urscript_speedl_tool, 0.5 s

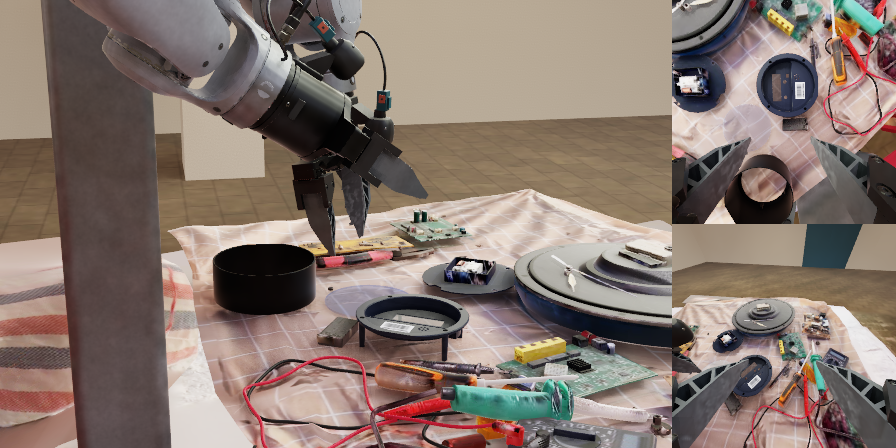R 56 223 877, 77 59 27, 33 0 -95, 82. L 5 328 1033, 16 98 -8, -41 -1 -91, 75. Camera 431, 0 29 96, 100 0 0

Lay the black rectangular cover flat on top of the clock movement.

speedl(in_tool([0.000, 0.000, 0.000, 0.00, 0.00, 0.00]), a=5) # right
rq_move(1) # right
speedl(in_tool([0.008, 0.054, 0.059, 0.02, 0.16, -0.05]), a=5) # left
rq_move(26) # left
